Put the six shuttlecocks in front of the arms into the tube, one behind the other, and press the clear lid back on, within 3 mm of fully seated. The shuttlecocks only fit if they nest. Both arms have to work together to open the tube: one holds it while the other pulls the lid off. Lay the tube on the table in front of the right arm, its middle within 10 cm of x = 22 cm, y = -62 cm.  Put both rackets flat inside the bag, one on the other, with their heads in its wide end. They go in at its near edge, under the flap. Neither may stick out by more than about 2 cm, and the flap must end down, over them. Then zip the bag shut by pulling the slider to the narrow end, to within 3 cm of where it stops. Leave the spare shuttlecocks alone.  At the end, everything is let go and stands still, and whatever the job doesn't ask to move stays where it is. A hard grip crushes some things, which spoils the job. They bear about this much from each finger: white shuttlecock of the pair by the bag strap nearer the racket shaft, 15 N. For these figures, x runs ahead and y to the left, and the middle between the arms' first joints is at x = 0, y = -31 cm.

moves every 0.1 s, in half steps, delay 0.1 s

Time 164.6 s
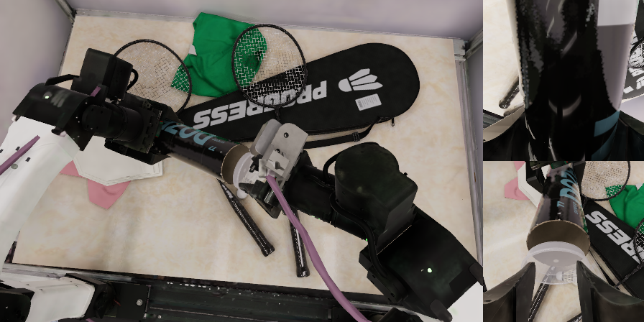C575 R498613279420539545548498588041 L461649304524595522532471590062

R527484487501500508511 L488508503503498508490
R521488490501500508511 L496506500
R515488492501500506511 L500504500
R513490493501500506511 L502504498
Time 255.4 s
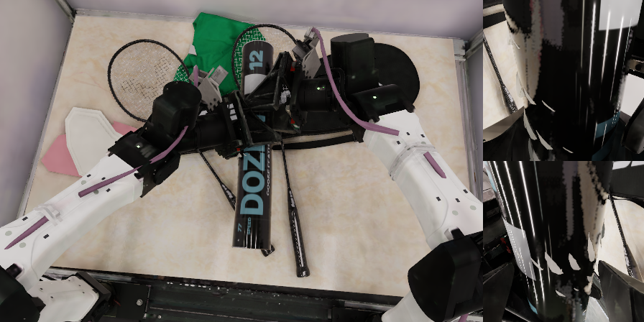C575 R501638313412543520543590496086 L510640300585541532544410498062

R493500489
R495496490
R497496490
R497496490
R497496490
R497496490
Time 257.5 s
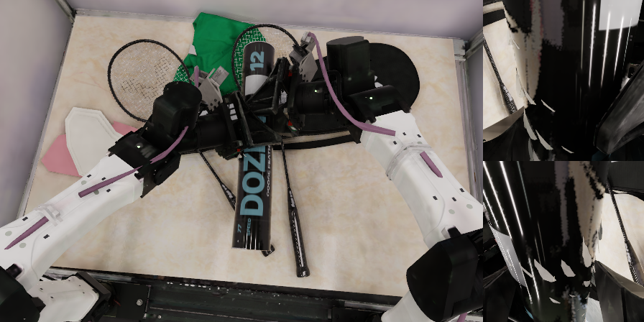C575 R500639311412543517543590494070 L511639300586541531543410498062

R502498504502502500460
R502498504502502500460
R502498504502502500460
R502498504
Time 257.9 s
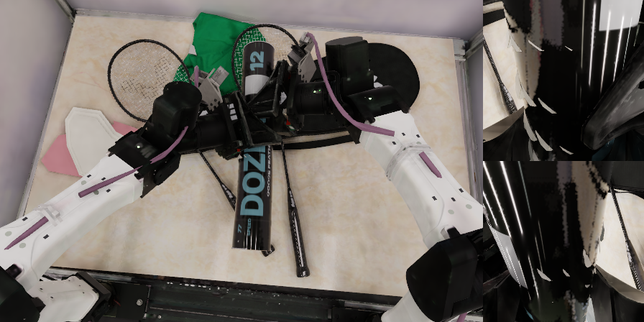C575 R500639311411543516543590495063 L511639300586541531543410498062

R502498504
R502498504
R502498504
R502498504
R502498504
R502498504
R502498504
R502498504
R502498504
R502498504
R502498504
R502498504
R502498502 L500498500500502500527
R502498502 L500498500500502500527
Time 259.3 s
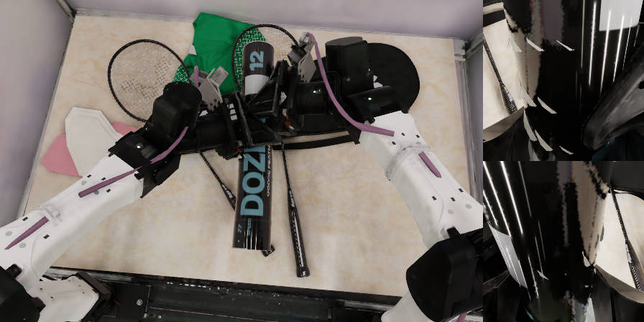C575 R500639311411543517543590495063 L511640300586541531543410498062

R502498502 L500498500500502500526
R504498502
R504500502 L500504496
R504500502 L500506496
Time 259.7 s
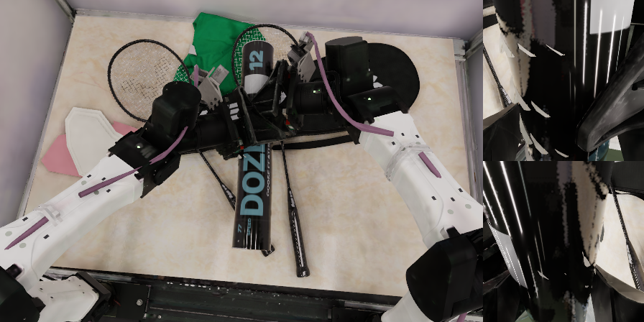C575 R500638311411542517542590496063 L511639300586539532542410496086

R504500502 L500506496
L500504496
R504500502 L500506498
L473494489
L448482479
L423470470
R502500504 L430472467
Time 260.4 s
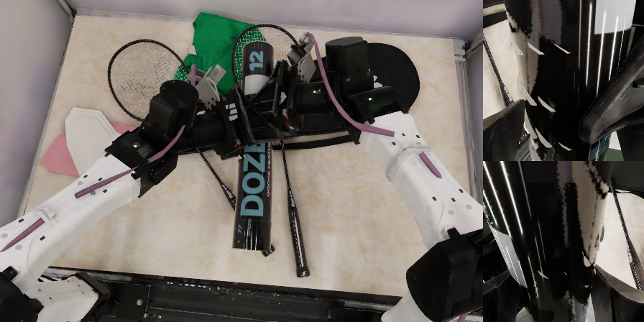C575 R500638311411543516543590495063 L508637300586540533543410498086

R503504506 L431490451497500510500
R503506506 L435514436492496521500
R530500499498504496490 L447544437487490529500
R559492490497506492490 L461554448487484535500
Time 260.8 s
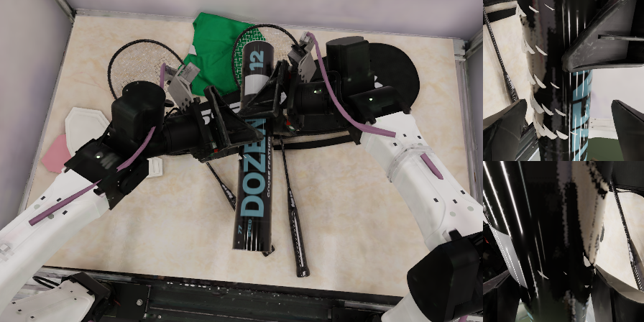C575 R500638310411543516543590495063 L499631296584541536545411497086

R585486483495506490490 L478562460490482537500
R575486486497506492490 L487566469489488533500
R579504482495510486490 L485566473489486533500
R574526472490512481490 L481560476491482535500
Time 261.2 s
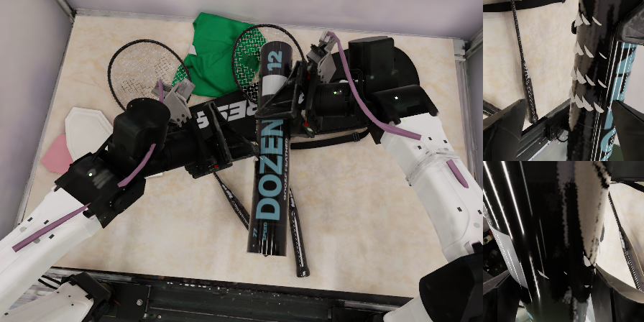C575 R509635309413546519545589493063 L497635291575552540556417503086

R581542464483514474490 L485558473494480537500
R593548465481518470490 L487556469494478537500
R601548470482522466490 L485550473494474537500
R599550468482522466490 L482546480494472537500
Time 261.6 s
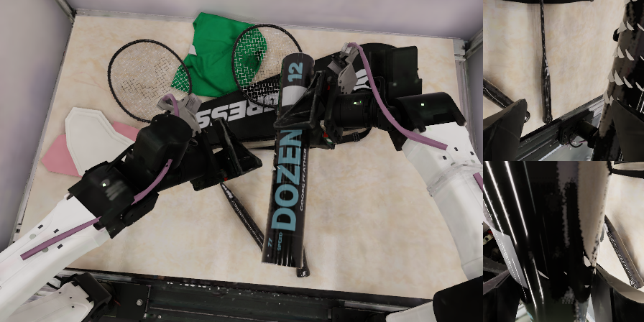C575 R519638304419555521553584485063 L497642287564564543568427508086

R597554464480522464490 L482544482494470537500
R597554462480520464490 L482548484494470537500
R597554462480520466490 L480556484492470539500
R601554462480520464490 L478564482490470541500
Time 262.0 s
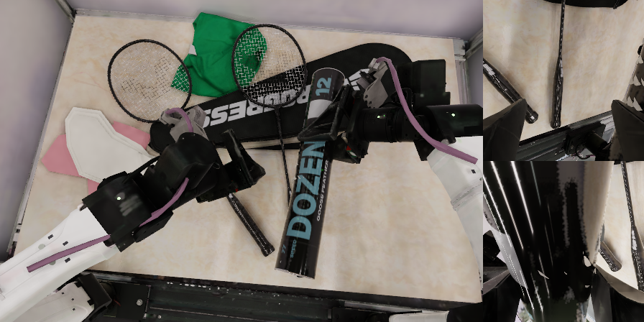C575 R532642299430567524562574474063 L498645283550572548576437515086

R600554460478522464490 L478562482492468541500
R598552460478520464490 L476556482492470541500
R600554458478520464490 L474556481494468541500
R600554456478520464490 L472556481494468543500
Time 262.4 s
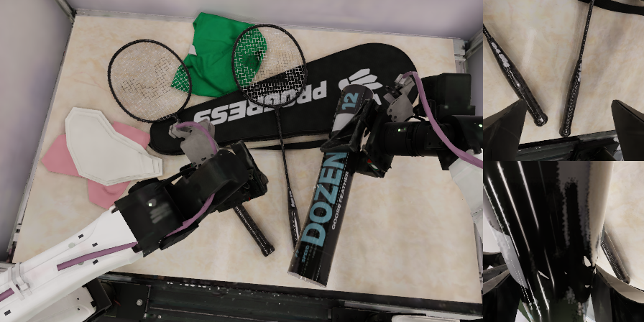C575 R545647294443578526569562462063 L499652280533580550583450525086

R600554456476520466490 L470554479494468543500
R600552454476522464490 L468554477494470543500
R602552454476522464490 L466554477494470545500
R600552452476520464490 L462552478496470545500
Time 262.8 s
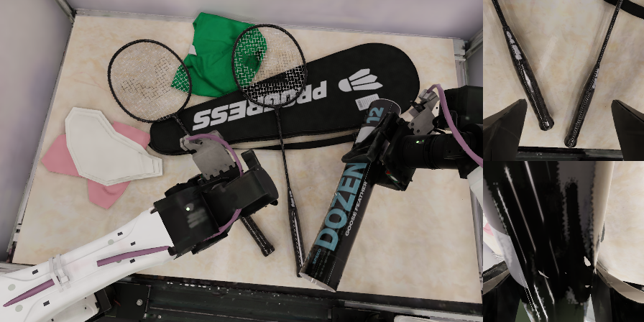C575 R557653289457587525572549451063 L500657277515585551586464535086

R602550452476520464490 L461552476497470547500
R604550451474520464490 L459552474497470547500
R601550450474520464490 L457548474497470547500
R603550447474520464490 L455546474499472548500
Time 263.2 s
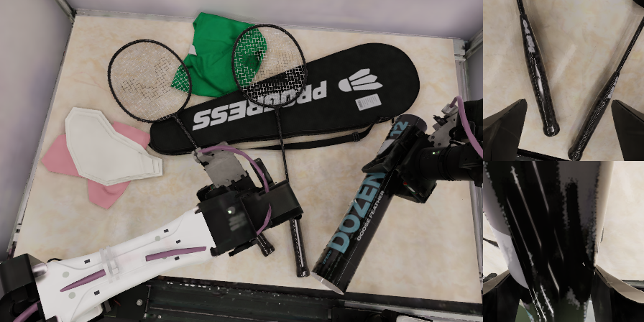C575 R570658284472594522572535441063 L501663274497587549586477545086

R603548445474520464490 L453544475499472550500
R601546446474520464490 L451542473499474550500
R601550448474520464490 L450528479500480542500
R599556448474520464490 L446516485499486534500
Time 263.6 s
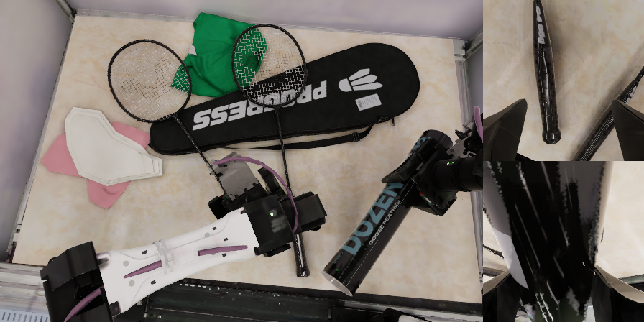C575 R583663278487598516570520431063 L502670271480586546583490555086

R596558452476518466490 L447502491501490526500
R579572462481514472490 L453498497502494522500
R559582472484510478490 L458502498502496520500
R544584479486506483490 L458504498502498520500
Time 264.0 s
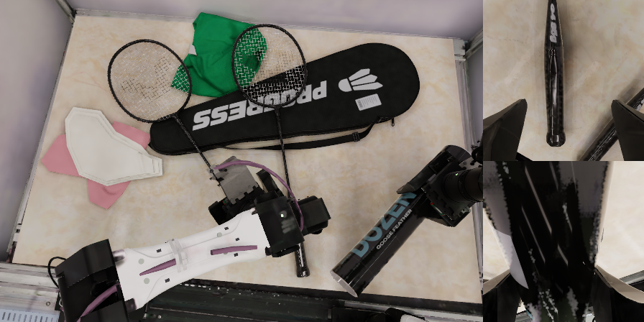C575 R593669273500599510565508425063 L500670270474586544581495558086

R535580486487504489490 L462504498502498518500
R531572491489504491490 L470506497500500516500
R527564491489502493490 L476506496499500512500
R525558487489502493490 L483508496499500508500
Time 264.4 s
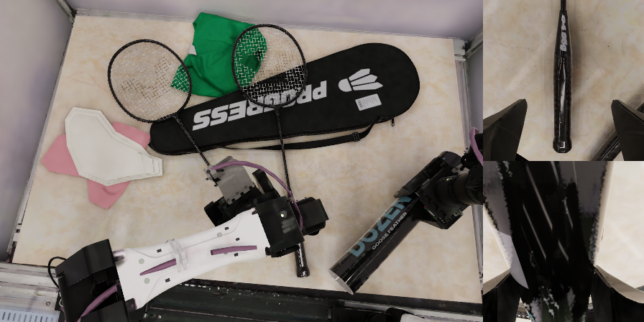C575 R594678273503600509565505424063 L497670270469583545581498559086

R523552486487502493490 L492506497
R520548482487502493490 L498504496
R520546480487504493490
R518546480485504495490
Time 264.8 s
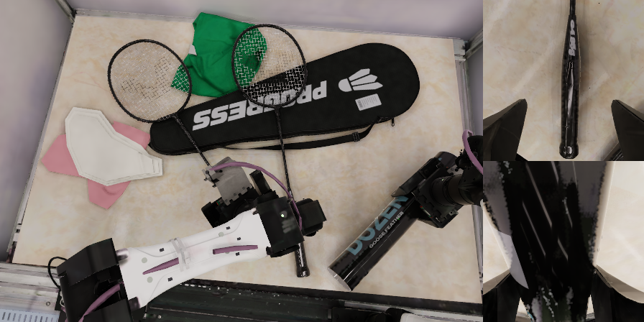C575 R595682274504599511565506424063 L495670270466583545581501559086

R518546480485504495490
R518544480485504495490
R518538478485504495490
R516532476485504495490
